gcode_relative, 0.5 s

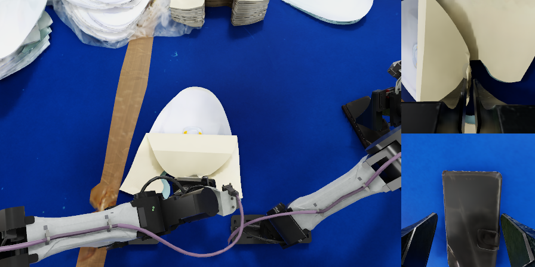R 299 -483 39, 44 41 -80, 37 -90 -25, 86. L 122 0 34, 50 -47 -73, -86 -15 -49, 9. Camera 1 4 865, 28 -2 -96, 0 -100 2

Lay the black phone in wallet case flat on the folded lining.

T1 G91 G1 X-1.1 Y-1.4 Z-5.4 A0.9 B0.2 C0.1 S87.0
T2 G91 G1 X0.0 Y0.0 Z0.0 A0.0 B0.0 C0.0 S0.0
